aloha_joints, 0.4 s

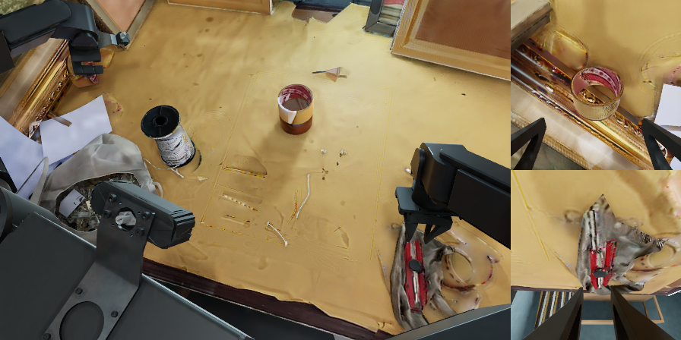R joints -93 46 123 -101 -106 -31 82, 460 -285 71, -43 -17 -89, 34 -94 1, 28. L joints 93 -67 -114 68 49 -32 -67, 550 614 119, 6 57 -82, -70 -55 -44, 99. Torso joints 20. Base. Camera 169 -177 759, 37 31 -88, 47 -88 -11
[1.617, -1.165, -1.984, 1.184, 0.861, -0.554, -1.166, 0.99, -1.621, 0.794, 2.144, -1.763, -1.846, -0.540, 1.426, 0.28, 0.020, 0.000, 0.000, 0.000]

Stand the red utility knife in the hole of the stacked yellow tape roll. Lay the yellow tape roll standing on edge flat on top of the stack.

[1.614, -1.179, -1.984, 1.183, 0.859, -0.554, -1.166, 1.00, -1.616, 0.797, 2.141, -1.765, -1.845, -0.540, 1.426, 0.29, 0.020, 0.000, 0.000, 0.000]
